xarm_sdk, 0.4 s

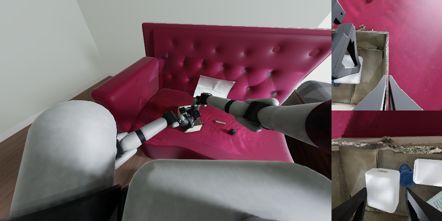R 539 -123 36, -24 13 -96, 96 19 -21, 50. L 455 -112 76, 17 -69 -71, -97 -23 0, 3. Base. Camera 65 62 634, 69 1 -72, 2 -100 0
right.set_servo_cartesian([538.6, -122.6, 35.9, -167.5, -9.6, 99.0])
right.set_gripper_position(472)
left.set_servo_cartesian([454.9, -111.9, 75.8, -179.7, -45.0, -76.6])
left.set_gripper_position(32)
base.move(0.0, 0.0, 0.0)

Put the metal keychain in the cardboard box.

right.set_servo_cartesian([535.5, -115.2, 40.0, -167.5, -10.4, 99.8])
right.set_gripper_position(480)
left.set_servo_cartesian([453.9, -110.3, 73.8, -180.1, -44.6, -76.2])
left.set_gripper_position(0)
